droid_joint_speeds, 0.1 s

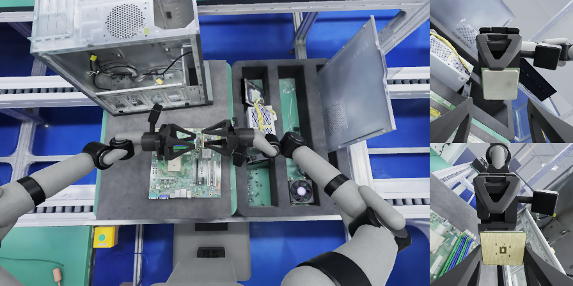R joints -30 51 -54 -96 3 -57 -22, 420 -7 160, 0 100 0, 70 0 72, 39. L joints -62 56 -91 -96 95 -4 -62, 412 33 158, 0 -100 -1, -71 -1 70, 53. Torso joints 671. Base. Camera 260 -39 770, 23 1 -97, -1 -100 -1

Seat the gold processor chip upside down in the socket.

[0.00, 0.00, 0.00, 0.00, 0.00, 0.00, 0.00, 0.62, 0.01, -0.04, 0.00, 0.00, 0.00, 0.00, 0.03, 0.40, 0.000, 0.000, 0.000, 0.00]
